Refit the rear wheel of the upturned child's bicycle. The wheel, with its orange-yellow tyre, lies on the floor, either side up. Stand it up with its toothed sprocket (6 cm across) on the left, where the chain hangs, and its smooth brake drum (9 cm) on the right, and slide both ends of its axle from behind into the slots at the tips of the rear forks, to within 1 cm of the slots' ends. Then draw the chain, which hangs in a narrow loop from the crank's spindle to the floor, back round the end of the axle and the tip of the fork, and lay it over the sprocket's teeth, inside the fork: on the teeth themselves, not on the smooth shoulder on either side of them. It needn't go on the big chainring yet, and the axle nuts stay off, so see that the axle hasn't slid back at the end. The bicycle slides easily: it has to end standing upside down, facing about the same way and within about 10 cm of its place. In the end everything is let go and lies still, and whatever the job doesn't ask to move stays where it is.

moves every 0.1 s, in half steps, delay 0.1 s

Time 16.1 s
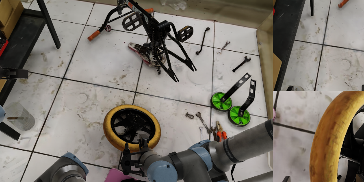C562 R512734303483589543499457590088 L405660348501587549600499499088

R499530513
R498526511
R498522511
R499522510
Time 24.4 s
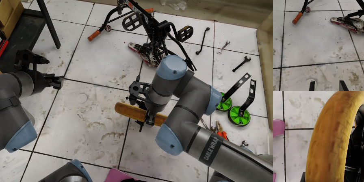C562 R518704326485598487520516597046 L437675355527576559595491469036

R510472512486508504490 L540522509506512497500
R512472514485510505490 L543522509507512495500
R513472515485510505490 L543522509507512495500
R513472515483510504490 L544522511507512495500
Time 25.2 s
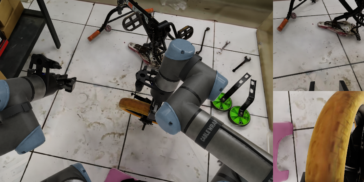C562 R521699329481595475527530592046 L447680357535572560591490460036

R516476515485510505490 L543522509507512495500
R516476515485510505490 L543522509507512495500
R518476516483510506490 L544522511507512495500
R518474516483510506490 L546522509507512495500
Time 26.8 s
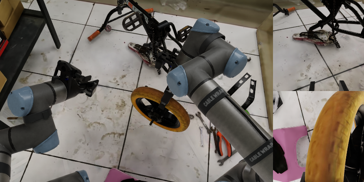C562 R532690336468585458540553575046 L467690362551562560581489443036

R539476511497520503490 L544522508507512495500
R540474509499520501490 L546522509507512495500
R536476508499518501490 L541520508506510497500
R534474507499518501490 L539520508506510497500
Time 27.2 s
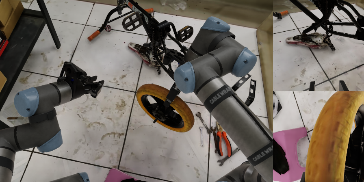C562 R537688337464584459545554571046 L472693363555559559578490438036

R534470507499516501490 L537520507506510497500
R534468507500516500490 L537520507506510497500
R537464507500516500490 L537520507506510497500
R537464507500516500490 L539520508506510497500
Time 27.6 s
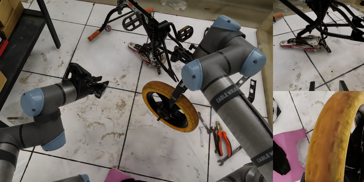C562 R541686338461583461550555567046 L476695364558557558575490435036

R537462507501518501490 L539520508506510497500
R537462507501518501490 L540520507507510495500
R533464505501516501490 L537518507504510496500
R533464505501516501490 L536518505504510496500
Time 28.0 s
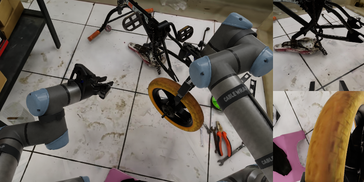C562 R546682339458583464555555563046 L481697365561555557572491432036

R533464505500514500490 L536518505504510496500
R533464505500516500490 L537518507506510497500
R536462505500516500490 L537520507506510497500
R536462505500516500490 L537520507507510495500
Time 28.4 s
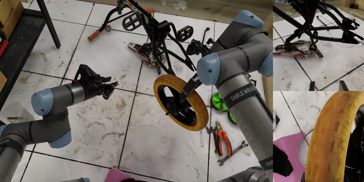C562 R550679340456583466558555560046 L485699366564553556569491429036

R536460505501516501490 L537520507507510495500
R536460505501514501490 L537520507507510495500
R536462505501514501490 L537518507506510497500
R534466510500512500490 L537518507506510497500
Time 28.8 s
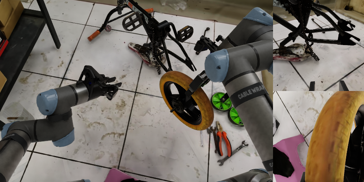C562 R555675340454583469562555556046 L489702367567550555566492425036

R536470514500512500490 L537518507506510497500
R536472519499510499490 L539518508506510497500
R536474522499510499490 L539518508506510497500
R538476524499510499490 L539518508507510495500
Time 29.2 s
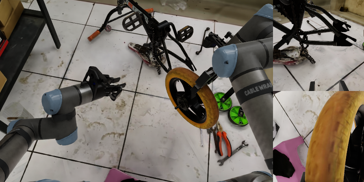C562 R559672342453583471565555553046 L494704368570548553563493423036

R538476524499510499490 L539518508507510495500
R539478525499510499490 L539518508507510495500
R535480524499508499490 L536516508506510497500
R532484527497506497490 L536516508506510497500
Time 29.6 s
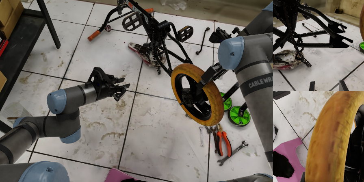C562 R564669345452583472567555549046 L498706369573545551560494420036

R530488530 L536516508506510497500
R530492533494502497490 L536516508506510497500
R530494535 L537518507506510497500
R530496538 L537518507506510497500
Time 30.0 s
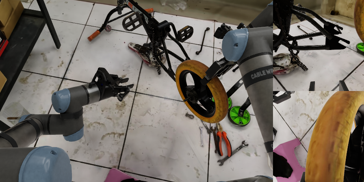C562 R567668348452583472569555547046 L503708370576543549556495417036

R530496538494502497490 L537518507507510495500
R530496538 L537518507507510495500
R529496537 L536518508505510494500
R521496527 L527512506504508496500
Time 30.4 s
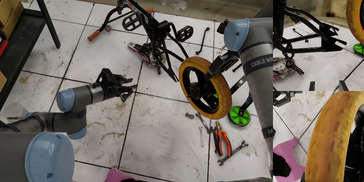C562 R571668353453583470570556545046 L507710371578541547553497415036

R520498526497500497490 L527512506503508497500
R518498525 L524512506503506497500
R518498525 L526512504504506498500
R518498525497500497490 L524512506504506498500
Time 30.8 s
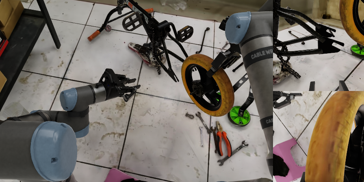C562 R574669356453583470570556544046 L510712371580539545550497413036

R517498523 L523510505504506498500
R517496520 L521510503504506498500
R515496519497500497490 L519508503503506497500
R514496518 L519508503503506497500
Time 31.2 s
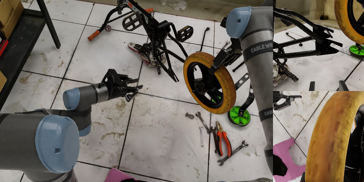C562 R576669359454583469571556544046 L513713372582538544548498412036

R512496516 L516508503
R511496515 L514506502
R509496514 L514506502
R509496511499500499490 L511506502501504499500
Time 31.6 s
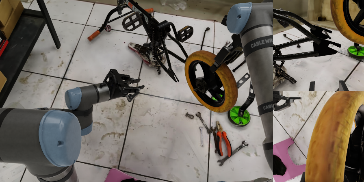C562 R578669361455583468571555543046 L515714372583537543546499411036

R508496510 L511504502
R506496508 L509504502
R506496508 L510504501
R505496507 L509504502
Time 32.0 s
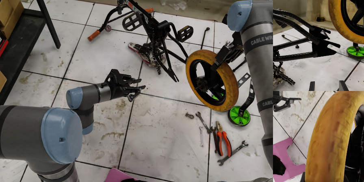C562 R579669363455583467571555543046 L516715373583536542545499411036

R505496507 L509504502503502500500
R505496507 L507504501
R505496507499500499490 L507504501
R505496507 L507504501
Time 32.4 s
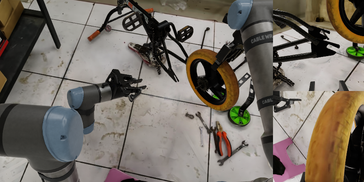C562 R579669364455583467571555543046 L517715373584536541545499410036

R505496507 L507504501
R505496507 L507504501501502499500
R503496506 L507504501
R503496506 L507502501
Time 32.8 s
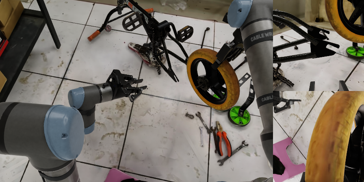C562 R580669365455583467572555542046 L518716373584535541544500410036

R503496506 L507502501
R503496503 L504502501
R503496503
R501496501
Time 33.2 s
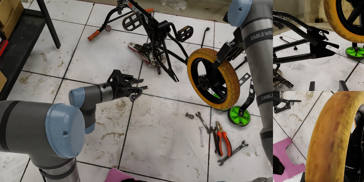C562 R580669365456583466572555542046 L518716373584535541544500410036

R500496500
R500496500
R500496500
hold
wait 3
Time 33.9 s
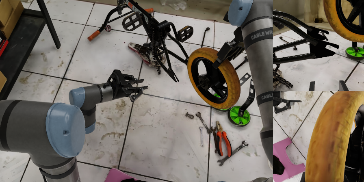C562 R581669365456583467572555542046 L518716373584535541544500410036

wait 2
R495510506497500500490
R492520512
R487528518
R484536521496498499490
R485534519
R484536521
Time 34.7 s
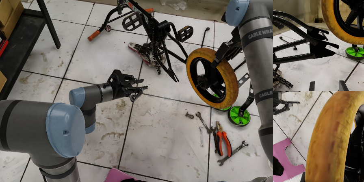C562 R579671367456583466572556542046 L518716373584535541544500410036

R485538522496498499490
R484540523
R484542523496498499490
R484538521
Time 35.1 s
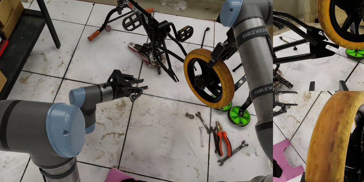C562 R578675370456583464572556542046 L518716373584535541544500410036

R484538521496500499490
R485538522496500499490
R484540523496500499490
R484542523494498500490
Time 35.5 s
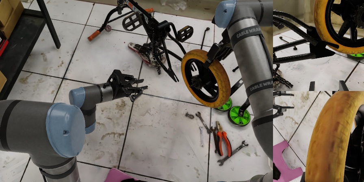C562 R576680372457582463572556541046 L518716373584535541544500410036

R484538521
R484538521496498499490
R483538522
R483538522496500499490
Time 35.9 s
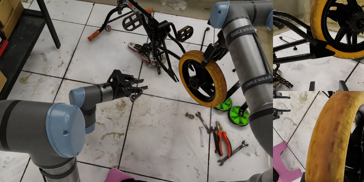C562 R574684375457582461572557541046 L518716373584535541544500410036

R484540523
R484538521496500499490
R484536521
R485534519
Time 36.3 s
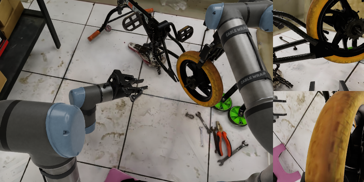C562 R573688378458582460572557540046 L518716373584535541544500410036

R485532519497498500490
R487530518
R487528515
R488524513
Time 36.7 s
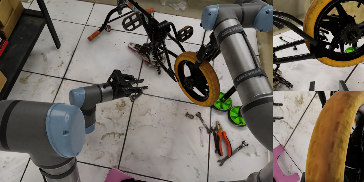C562 R571692380458581459572557540046 L518716373584535541544500410036

R488522513
R489520512497500500490
R491520510
R493516507
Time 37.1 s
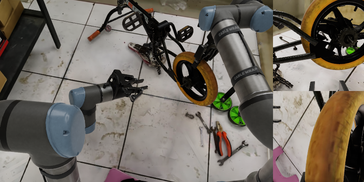C562 R570695382458581459572557540046 L518716373584535541544500410036

R492512509
R492510509
R492510509
R492510509
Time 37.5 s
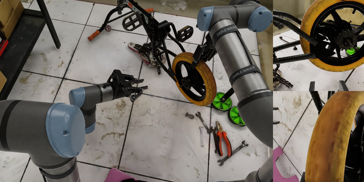C562 R569696383459581458572557539046 L518716373584535541544500410036

R492508509
R493508507
R493506507
R493506507
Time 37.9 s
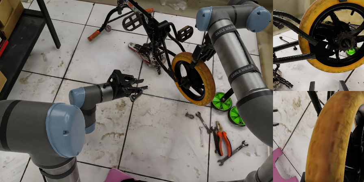C562 R569697383459581458572557539046 L518716373584535541544500410036

R493506507
R493506507
R495506506
R493506505
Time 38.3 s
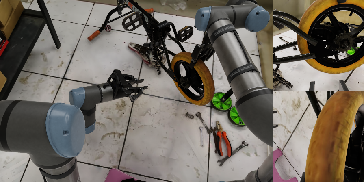C562 R568698384459581458572557539046 L518716373584535541544500410036

R493506505
R493506505
R495508506
R495508506
